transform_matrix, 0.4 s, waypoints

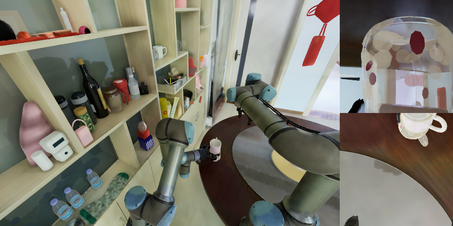R 514 -311 353, 0 0 -100, 90 44 0, 88. L 482 -144 81, 54 -81 -24, 83 55 0, 87. Camera -338 -2 977, 82 19 -55, 17 -98 -9
right matrix: -0.442 0.897 -0.002 0.514 0.897 0.442 -0.003 -0.311 -0.002 -0.003 -1.000 0.353; gripper: 0.088
left matrix: -0.137 0.833 0.536 0.482 0.200 0.553 -0.809 -0.144 -0.970 -0.003 -0.242 0.081; gripper: 0.087

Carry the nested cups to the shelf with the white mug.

right matrix: -0.443 0.897 -0.001 0.514 0.897 0.443 -0.003 -0.311 -0.002 -0.002 -1.000 0.353
left matrix: -0.138 0.834 0.534 0.482 0.200 0.552 -0.810 -0.144 -0.970 -0.005 -0.243 0.081; gripper: 0.045
